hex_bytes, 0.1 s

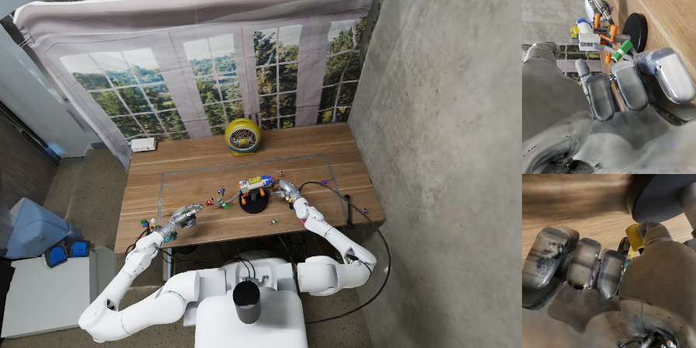R 42 1331 761, -65 74 16, -25 0 -97, 18, tips -34 -152 236, -34 -179 237, -11 -149 138, 8 -150 135, 27 -154 126. L -303 1184 577, 97 -22 15, 6 74 67, 26, tips -53 149 232, -51 183 232, -27 152 133, -6 155 129, 17 164 122. Camera 1406, -1 84 55, 100 1 0

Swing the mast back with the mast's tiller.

8158447ED800800800FFF800800800800800800800800800800800800800800800800800800800800800B35800800800800800800800800800800800800800800800
